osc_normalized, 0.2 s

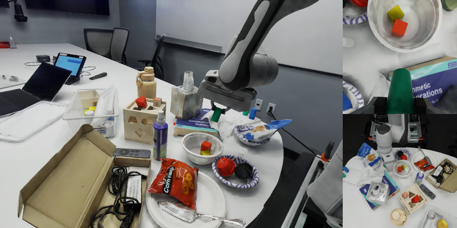R 423 -56 154, 20 -5 -98, 90 41 16, 29. Camera 81 568 459, 62 -64 -44, -70 -71 6

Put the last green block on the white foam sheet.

[-0.003, -0.171, 0.031, -0.048, 0.018, -0.071, 0.44]
